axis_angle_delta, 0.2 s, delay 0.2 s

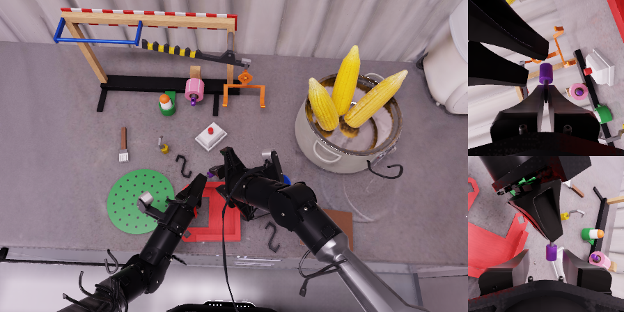R 361 27 139, 41 59 -70, 68 32 66, 42. L 360 69 130, 91 -42 -7, 7 33 -94, 5. Camera 139 0 772, 40 -1 -91, 3 -100 2

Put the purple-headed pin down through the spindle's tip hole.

right position: 1.0 1.1 -0.6; rotation: 0.93 0.01 -0.38 1.7; gripper: 4.1
left rotation: -0.97 0.06 0.25 0.2; gripper: 0.0
